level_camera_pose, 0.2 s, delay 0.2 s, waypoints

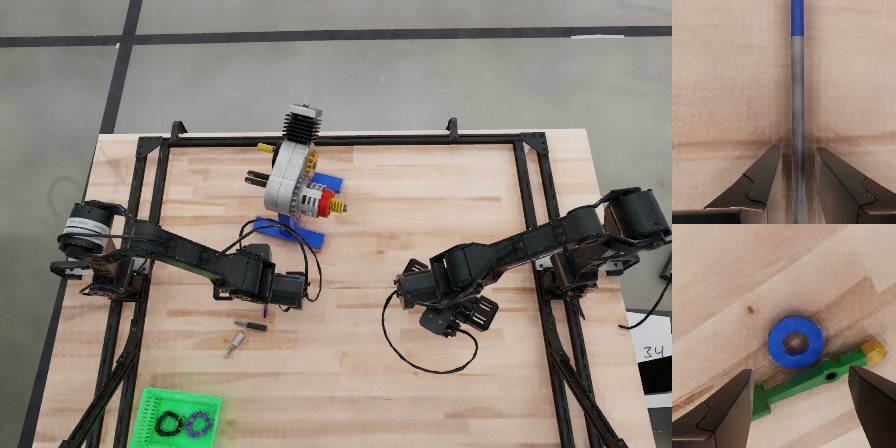R 190 994 231, 0 100 0, -85 0 52, 44. L -181 1040 278, 1 97 25, 100 0 -1, 15. Camera 1053, -2 92 38, 100 3 0
R547748308500600500415500552044 L455760320501597525600500499015

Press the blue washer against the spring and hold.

R547748308501600500414501551044 L453752316497599516599505490022
